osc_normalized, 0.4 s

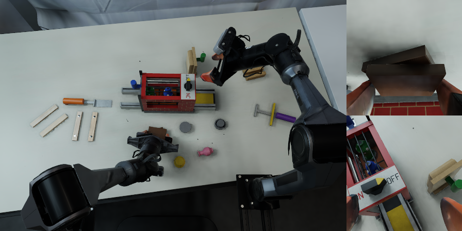R 377 -187 203, 31 59 -74, 79 -60 -14, 82. L 227 8 26, 59 -19 -79, 30 95 0, 64. Camera 6 -2 869, 32 -7 -94, -14 -99 2

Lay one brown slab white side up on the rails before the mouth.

[-0.264, 0.134, 0.139, 0.163, 0.020, -0.080, -0.64, -0.025, 0.009, 0.184, -0.152, 0.076, 0.073, -0.06]
